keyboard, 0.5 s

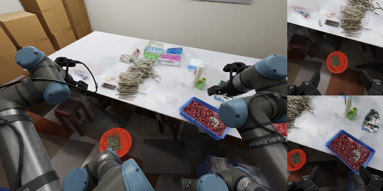R 388 472 469, 3 86 51, 100 -1 -5, 88. L -353 481 515, 4 88 48, 100 0 -8, 88. Camera 1603, 0 72 70, 100 0 0

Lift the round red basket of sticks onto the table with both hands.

L> a76 f49 w88 k3 e1 l1
